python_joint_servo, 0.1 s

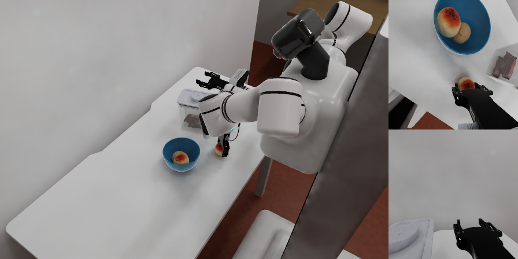R joints 26 121 3 7 -73 -67 -3, 505 -290 155, 100 -1 -3, -1 -100 6, 62. L joints -72 -129 -32 -53 -49 58 51, 268 -69 34, 13 -15 -98, 71 -67 19, 61. Camera -136 744 1006, 40 -60 -70, -83 -56 0
right.servo_j([0.461, 2.107, 0.048, 0.121, -1.280, -1.176, -0.046])
right.gripper.move(0.062)
left.servo_j([-1.249, -2.254, -0.557, -0.919, -0.860, 1.008, 0.899])
left.gripper.move(0.061)

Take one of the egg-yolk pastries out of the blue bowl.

left.servo_j([-1.296, -2.200, -0.504, -0.996, -0.918, 1.013, 0.827])
left.gripper.move(0.062)
